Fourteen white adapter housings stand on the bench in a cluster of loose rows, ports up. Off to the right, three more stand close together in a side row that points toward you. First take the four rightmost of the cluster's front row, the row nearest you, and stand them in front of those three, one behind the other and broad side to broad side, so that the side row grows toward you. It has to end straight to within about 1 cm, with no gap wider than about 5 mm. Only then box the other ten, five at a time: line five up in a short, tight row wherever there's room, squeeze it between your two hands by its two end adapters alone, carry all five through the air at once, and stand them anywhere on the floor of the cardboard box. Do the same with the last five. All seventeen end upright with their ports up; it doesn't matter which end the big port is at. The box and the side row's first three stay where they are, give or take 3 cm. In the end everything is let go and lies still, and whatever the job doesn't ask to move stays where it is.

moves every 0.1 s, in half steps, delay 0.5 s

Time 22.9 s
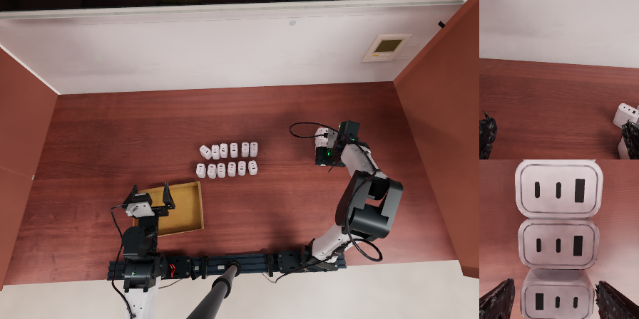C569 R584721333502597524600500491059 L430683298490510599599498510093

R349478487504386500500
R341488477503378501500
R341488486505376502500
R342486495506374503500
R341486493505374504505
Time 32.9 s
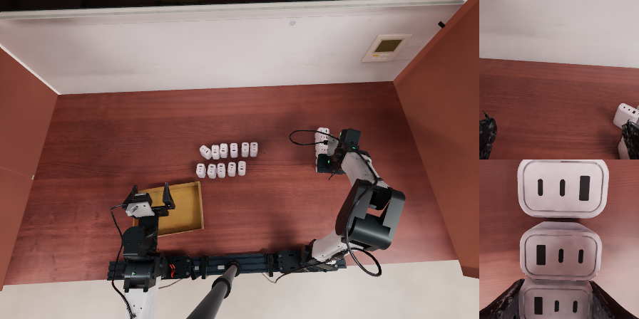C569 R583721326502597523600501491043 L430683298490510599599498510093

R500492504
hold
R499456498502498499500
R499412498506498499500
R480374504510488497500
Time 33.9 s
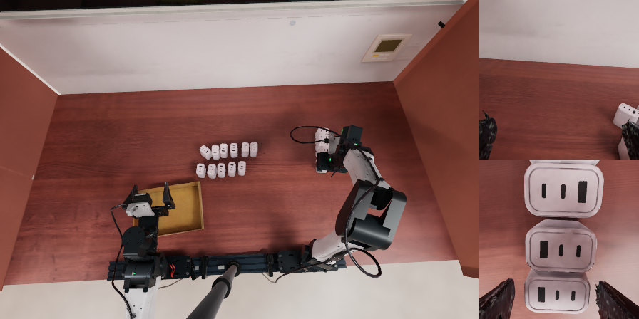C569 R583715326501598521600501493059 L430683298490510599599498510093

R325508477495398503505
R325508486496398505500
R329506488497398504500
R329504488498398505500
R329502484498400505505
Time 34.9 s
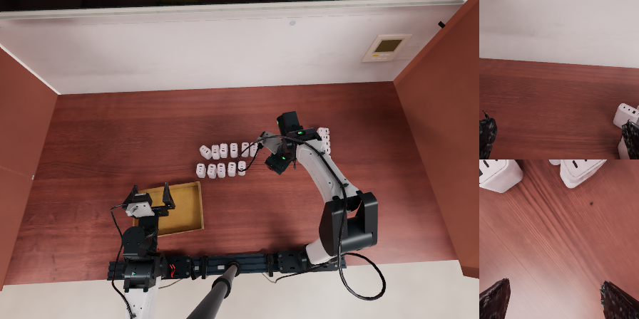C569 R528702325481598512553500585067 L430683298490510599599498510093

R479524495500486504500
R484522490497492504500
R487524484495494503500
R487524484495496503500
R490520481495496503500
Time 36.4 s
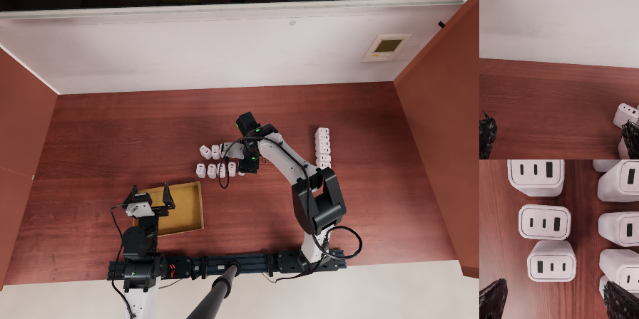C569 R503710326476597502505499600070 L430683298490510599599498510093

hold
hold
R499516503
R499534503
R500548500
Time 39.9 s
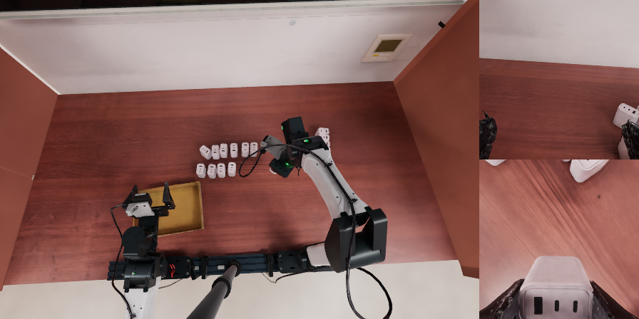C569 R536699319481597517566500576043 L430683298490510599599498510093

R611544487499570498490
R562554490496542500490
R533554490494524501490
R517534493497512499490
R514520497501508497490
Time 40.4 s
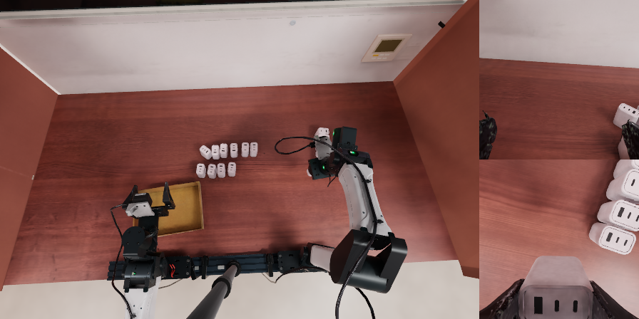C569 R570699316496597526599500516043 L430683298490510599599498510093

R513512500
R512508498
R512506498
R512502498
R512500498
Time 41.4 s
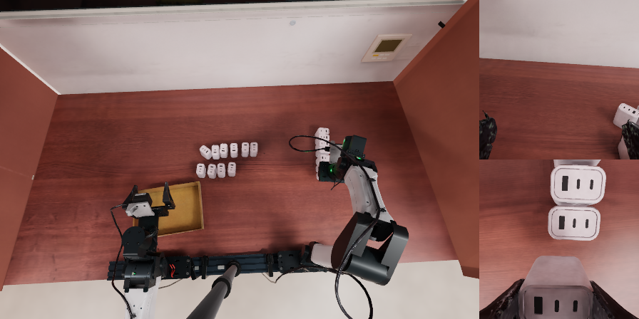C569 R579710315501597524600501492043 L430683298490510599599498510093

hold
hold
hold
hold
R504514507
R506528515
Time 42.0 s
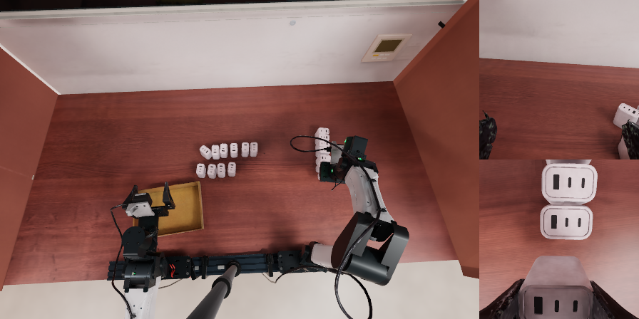C569 R581710315502597524600500491043 L430683298490510599599498510093

R507544514
R506554511495498503490
R506548508
R504540507
R500526504
R498518501
R498512501
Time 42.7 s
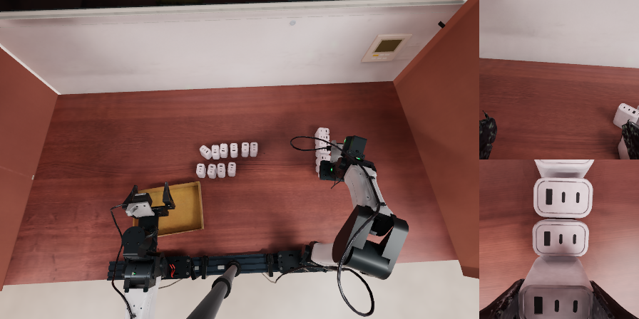C569 R582714318503596527600499490043 L430683298490510599599498510093

R497510499
R497508499
R497508499
R497508499
R497508499
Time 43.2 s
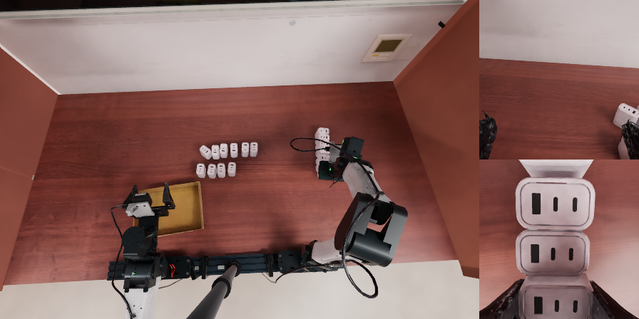C569 R584720319503597526599500490043 L430683298490510599599498510093

R497506499
hold
hold
hold
hold
R500498504
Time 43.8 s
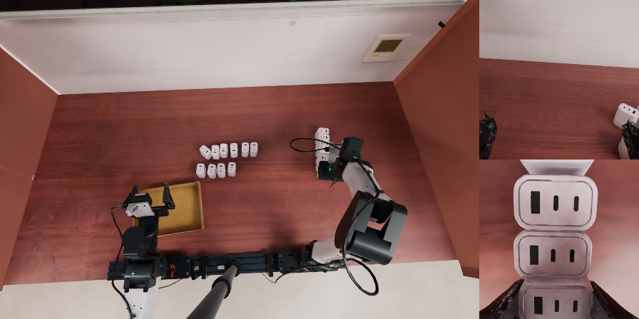C569 R584720319503597525600500491043 L430683298490510599599498510093

R500498509
R500496513
R499494516
R499494516
R501494515
R501494515
R503494514
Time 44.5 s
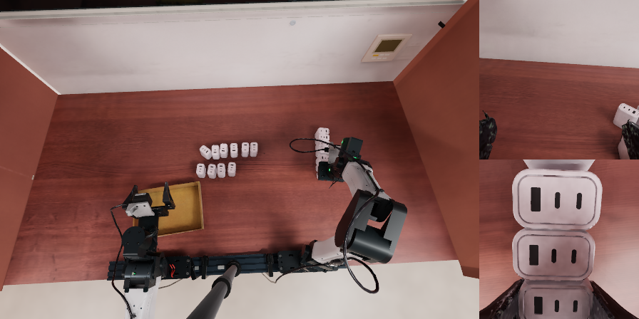C569 R583721319502597524600500491043 L430683298490510599599498510093

R503494514
R503494514
R500494513
R500494513
R503490519504500498490
R506484524505500497490
R509482525505502497490
R509480525508502498490
R507482521508502498490
R505484518505500497490
R500490509504500498490
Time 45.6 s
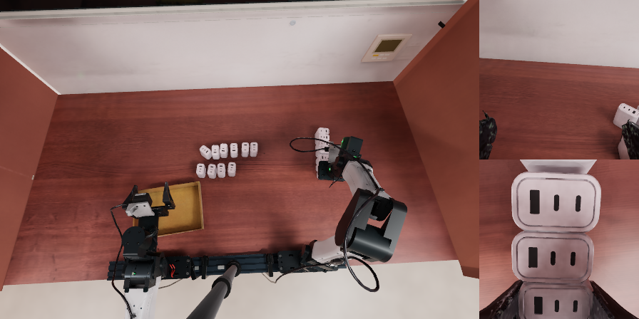C569 R584721320502597524600500491043 L430683298490510599599498510093

R498498501502500499490
hold
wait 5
R499496498
R499496498
R498496501
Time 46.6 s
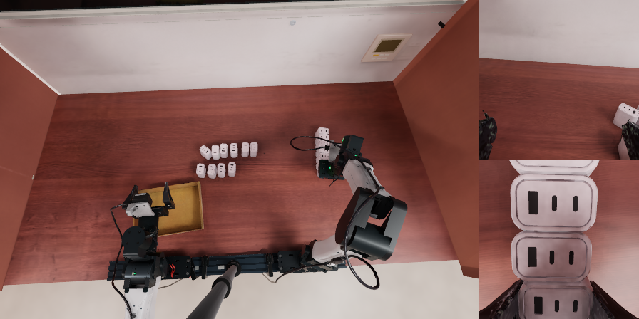C569 R584721321502597525600500491043 L430683298490510599599498510093

R498496501
R498496501
R498496501
R498496501
R498496501
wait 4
R500500500498502501518
R500500500498502501518
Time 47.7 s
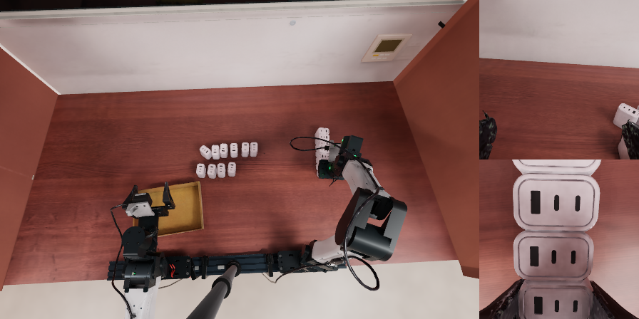C569 R584721321502597525600500492043 L430683298490510599599498510093

R500500500500500500512
hold
hold
hold
R506452511505500497500 L516498518493516508500
R508402520513500495500 L534496534486530516500
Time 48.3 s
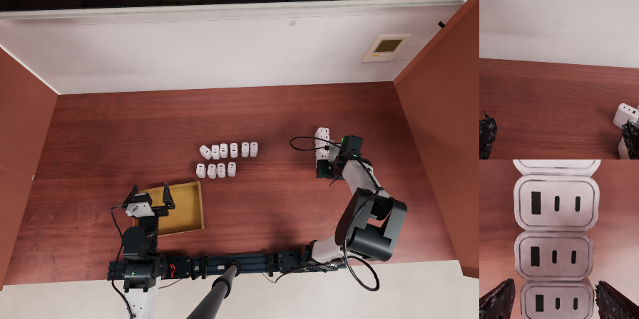C569 R584721321503597525600500491059 L430683298490510599599498510093

R493362529518492495500 L555510553475548525494
R475344534521484498500 L572510559471562531494
R418404520518458504500 L582516561468570535494
R375462516519436510500 L585518559468574535500
R344498508516420514505 L585510559475576534495
R335510501516416517505 L583508560477578534500
R333514500512416519500 L585508559479580534495
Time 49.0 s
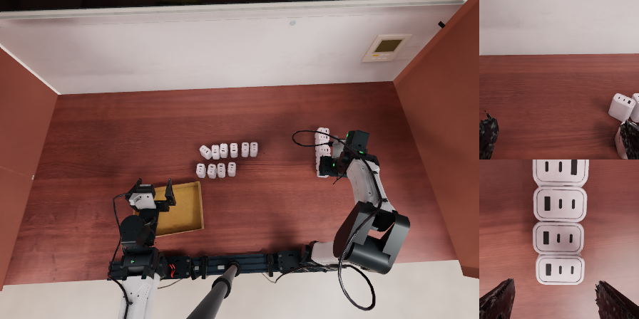C569 R582707320503596526600499492059 L433685304501521598600504498089

R333520500509416518500 L585506559480580531500
R332508507514414518500 L583502560482578530495
R333500513518414518500 L580506562484578529500
R332498511518414518506 L578508563484578529495
R329490515521414518506 L576512564483578527500
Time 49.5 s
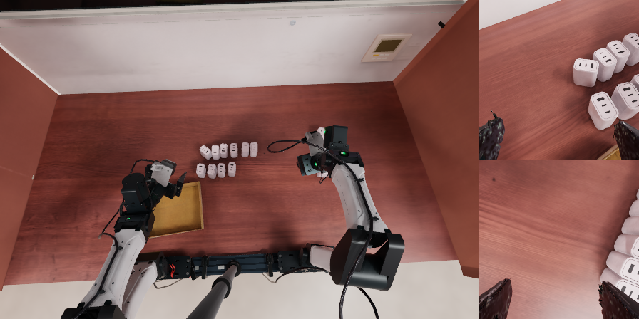C569 R556699323485592535594503534063 L446694317533553578588512455080

R330492512519416519500 L575514565485574524495
R331496510518418518500 L571518567488570520500
R355512508517428516500 L562532558489564517500
R380528509516436517500 L552546552490560516500
R435544496506458511500 L534540534499542512500
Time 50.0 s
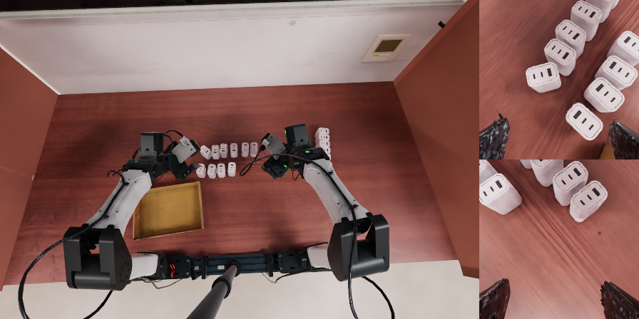C569 R522700324458587527561505579068 L460699328549578539556506417073

R473554487498474505500 L519528519509526504500
R490542489497486504500 L510514506509514500500
R496540488497490504500 L509512504506510499500
R496536488495492503500 L508516498502508499500
R497532490495494503500 L507518496500506500500
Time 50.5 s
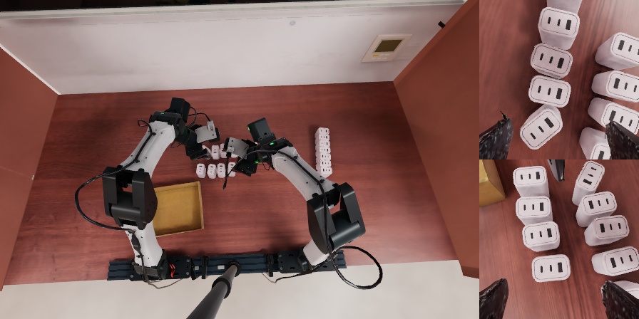C569 R494703325442581511519500598069 L472706339547588505519495402069

R496526493495496503500 L506518495
R498524492494496501500 L507518492
R498524492494496501500 L506518490496504500500
R496522493494496501500 L506516490497506499500
R498522492494496501500 L506516490497504499500
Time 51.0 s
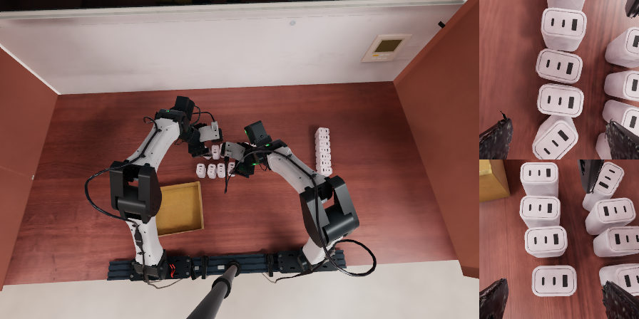C569 R492708324441580509513498599069 L473708342546589505513499401069

R496518493495496503500 L505512493
R498508496 L504506495
R499504498
hold
hold
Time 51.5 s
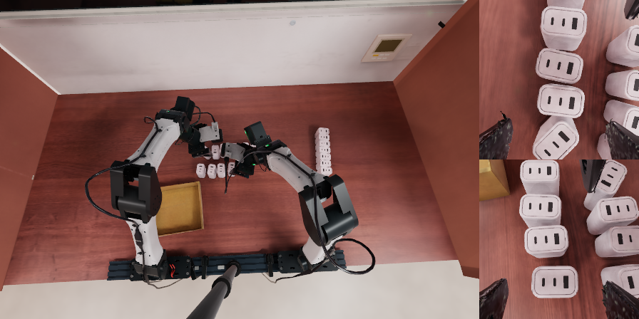C569 R492709324441580508512499599069 L473709341546589505512499401069

hold
hold
R507504501 L509508500499498498500
R514506502 L516520501499494498500
R510520502 L513532500497494499500
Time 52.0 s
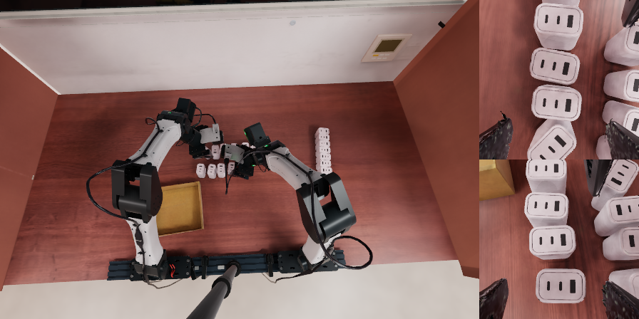C569 R491711323439579505510501599069 L473710341546589504511499401069

R507530505 L507540496494494501500
R505542504 L499546498494494501500
R505548502 L498548501496494500500
R505536502 L498536501496494500500
R505524502 L499524498496496500500
R505508504 L498510501
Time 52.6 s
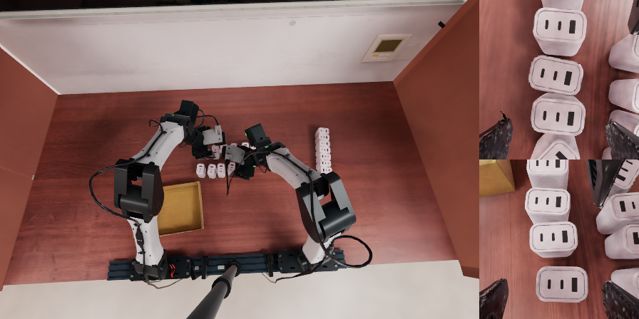C569 R492713323439579505509501600069 L475714341546588505511500401069

R505502504
R505500504
R505500504
R505500504
R505500504
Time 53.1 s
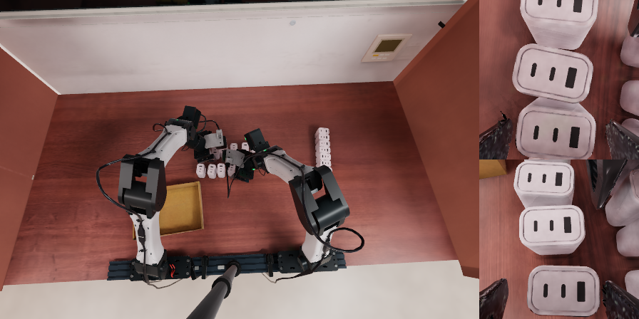C569 R492721323439579504509501600069 L475722341546589504511499401069

R505500504
hold
R501500502501500497461 L498498501500498500462
R500500500501500497461 L498498501500498500462
R498500501502500499481 L498498501500498500482
R500500500501500497488 L498500496498500501488
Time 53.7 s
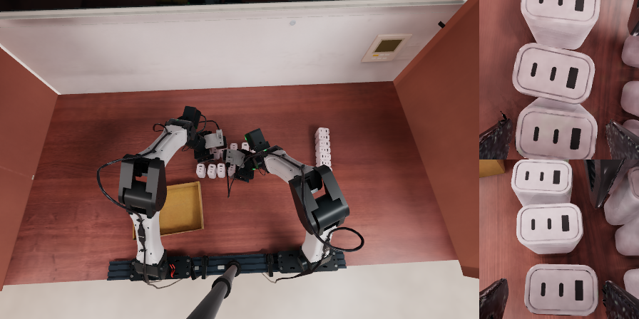C569 R492721323439579505510501600069 L475722341546589504512498401069

R500500500501500497488 L498500496500500500488
R500500500501500497488 L496500497500500500488
R497492506502498499490 L499444507508500498490
R495484512503496501490 L503388519517500498490
R495484512503494501490 L504350520519500497490
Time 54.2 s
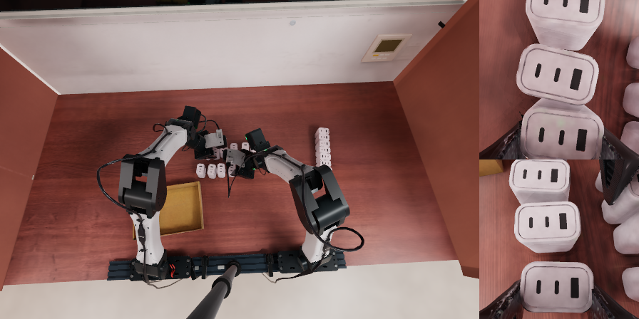C569 R492721323439579505510501600043 L476722342546588505513498401044

R493484513504492503490 L507326530524500494490
R492486511504492503490 L468356494520500494490
R493486508504492503490 L430398453512500496490
R493484508505492504490 L393444421510502497490
R491484509505492504490 L378472410511504499490
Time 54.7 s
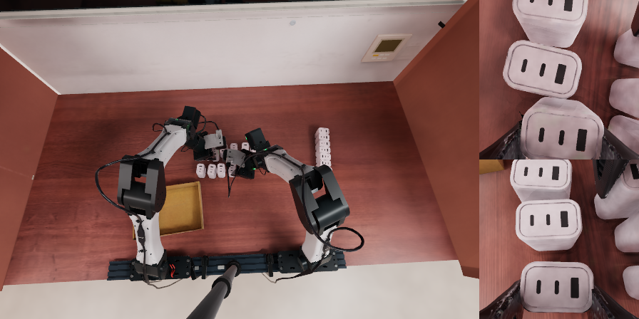C569 R493721323440580504509501600043 L475718339546589502513495401044

R491484509503492505490 L403522427513508500490
R491484509503492505490 L429560447516512501490
R493484508503492505490 L462596470507512501490
R493482508503492505490 L484610479498510501490
R481484510503494505490 L508578494497508499490
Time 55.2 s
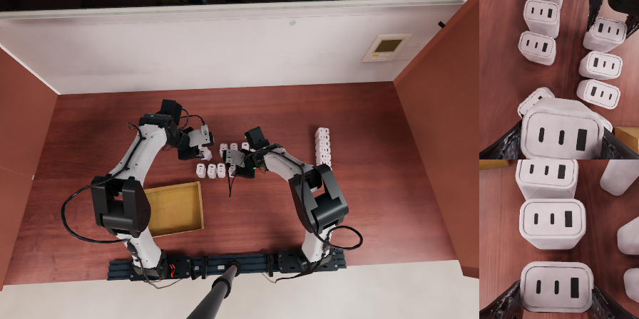C569 R493721323441581502505501600043 L463700331547588506517497401044

R468484512505496504490 L522548491496506500490
R463486511503498505490 L526506502
R462486509 L530488509507504501490
R459484508 L527484508507502501490
R460484510 L526482511508500503490
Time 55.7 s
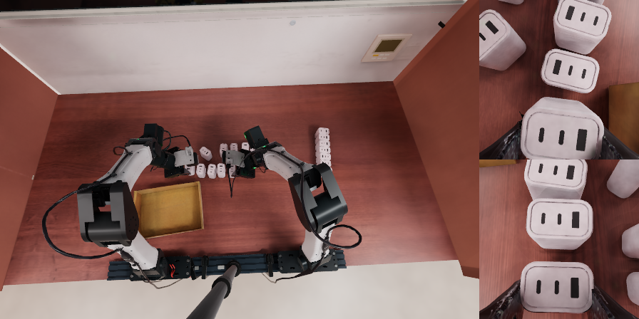C569 R493721322442581500500501600043 L452717321547588506515499401044

R458478511504500507490 L529480507508502498490
R457474509506498511490 L530478505507504496490
R463480499503496510490 L525486500503504494490
R465484489501494511490 L530494498503506492490
R462482488501494511490 L532492497502506490490
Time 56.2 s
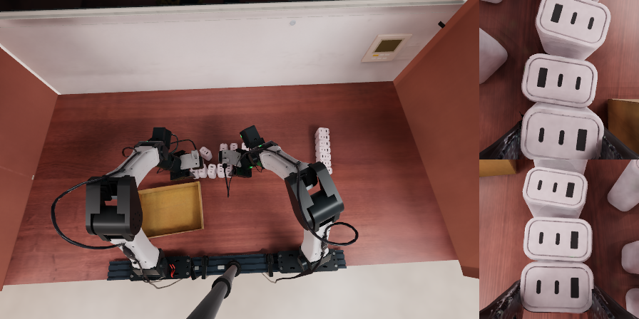C569 R489721323441581499499500600043 L456721321548588504512497401044

R461480486502492512490 L535492498502508490490
R461480486499492512490 L534490496502508490490
R460482485499492512490 L534490496502508490490
R460480485499492512490 L534490496502508490490
R460480485499492512490 L534490496502508490490
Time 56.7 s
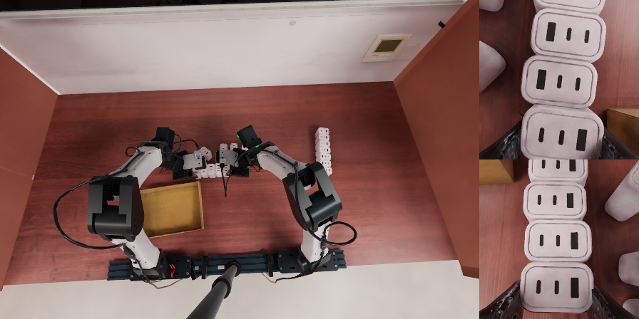C569 R487720323441580500499499600043 L458721321548588504513497401043

R460480485499492512490 L534490496502508490490
R460480485499492512490 L534490496502508490490
R460480485499492512490 L534490496502508490490
R460480485499492512490 L534490496502508490490
R456436494507492517490 L533450507510506488490
R453392504513492520490 L534410518519506488490
R450358499513492520490 L532376517519508488490
R446328501514492522490 L529348521519508485490
R427322486515490524490 L505346506521506484490
R411330468512488523490 L484356486519504485490
R381364445510486524490 L455398453514500484490
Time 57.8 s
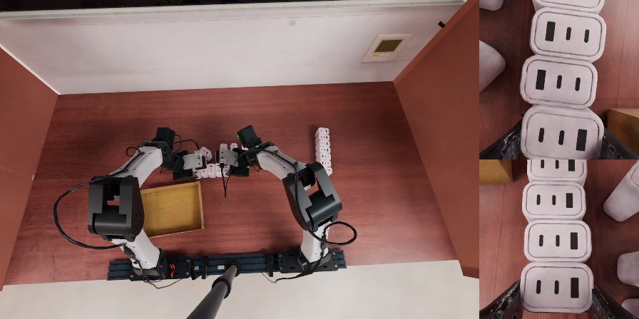C569 R487720323441581500499499600043 L458721320547588503513497401043

R365392436510486524490 L441438436512498485490
R355434422501484520490 L432470423508498485490
R354462416495484516490 L430484417506500486490
R351462418496486518490 L427486421510502488490
R352460415494488519490 L427488421509502491490
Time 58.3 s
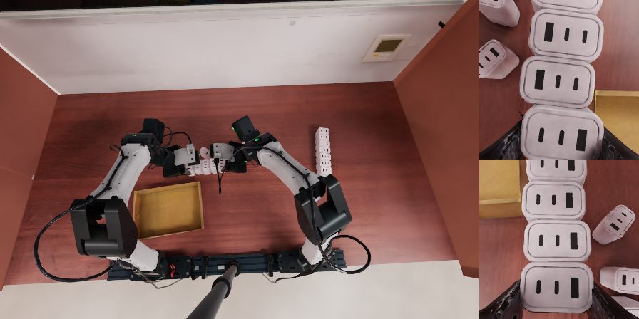C569 R482700321440580501496496600043 L453700317546589506515498401043

R360460418496488518490 L434490426511504492490
R365464424497490520490 L442496433513506491490
R399486436495492516490 L468514456511508490490
R428504445493494513490 L489530474510512488490
R448494462493494513490 L511520492509512486490
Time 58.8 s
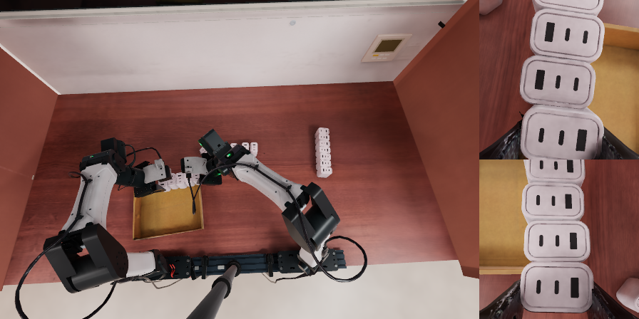C569 R461698307440580497488495599043 L432698300546589508526495404043

R458484468493494513490 L520508496506510486490
R462474470494494514490 L524496499507508487490
R462470470495494516490 L524494499507506487490
R462470470495494516490 L524494499507506487490
R462470470495492516490 L524492499506506486490
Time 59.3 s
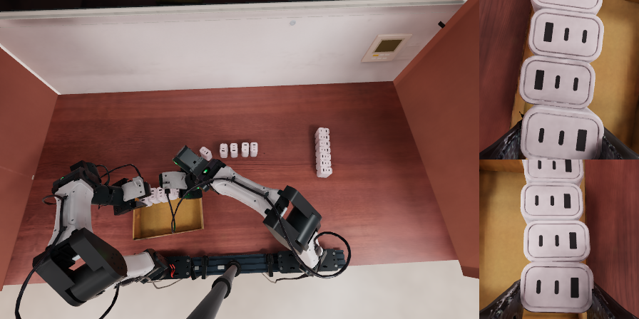C569 R447702298440580494484496599043 L419702290544589510529497405043

R462468470496492514490 L524492499506506486490
R462470470496492514490 L525492500506504486490
R463456468500500521490 L529508499504512486490
R464444465502506526490 L533526498504520486490
R466496461499504519490 L534554496503518485490
